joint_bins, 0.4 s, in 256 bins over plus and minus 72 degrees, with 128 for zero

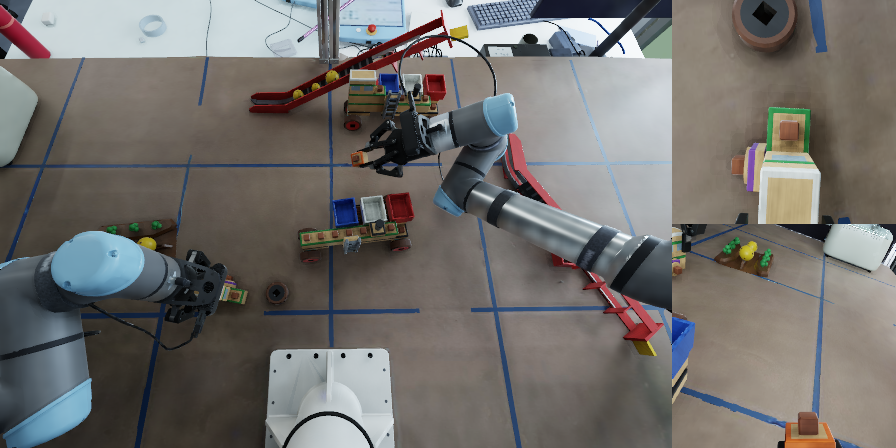R joints 43 -46 43 14 128 -13, 561 -91 90, 6 81 -58, 94 15 31, 32. L joints -19 -96 -117 -101 -103 23, 252 281 55, -1 0 -100, -98 20 1, 52. Camera 184 -5 699, 32 -2 -95, -3 -100 1

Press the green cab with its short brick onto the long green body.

128 128 128 128 128 128 0 128 128 128 128 128 128 34
